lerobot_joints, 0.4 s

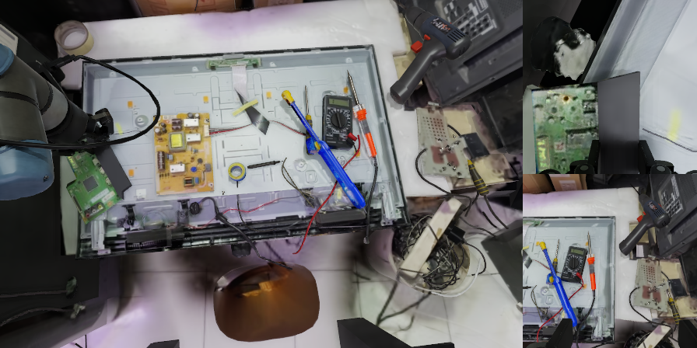R joints -72 -54 -110 -78 83 15, 378 -360 469, 50 0 -87, 1 -100 0, 87. L joints -74 -110 -111 -49 89 -11, 557 318 76, 3 -2 -100, 44 -90 3, 33. Camera 316 25 708, 23 -7 -97, -10 -99 5
{"right_j1.pos": -71.8, "right_j2.pos": -54.3, "right_j3.pos": -110.0, "right_j4.pos": -78.1, "right_j5.pos": 82.6, "right_j6.pos": 15.4, "right_grip.pos": 99, "left_j1.pos": -74.2, "left_j2.pos": -110.0, "left_j3.pos": -111.5, "left_j4.pos": -48.7, "left_j5.pos": 89.2, "left_j6.pos": -10.7, "left_grip.pos": 38}

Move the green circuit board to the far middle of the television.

{"right_j1.pos": -71.8, "right_j2.pos": -54.3, "right_j3.pos": -110.0, "right_j4.pos": -78.1, "right_j5.pos": 82.6, "right_j6.pos": 15.4, "right_grip.pos": 99, "left_j1.pos": -75.7, "left_j2.pos": -107.0, "left_j3.pos": -108.1, "left_j4.pos": -55.5, "left_j5.pos": 89.3, "left_j6.pos": -9.6, "left_grip.pos": 0}
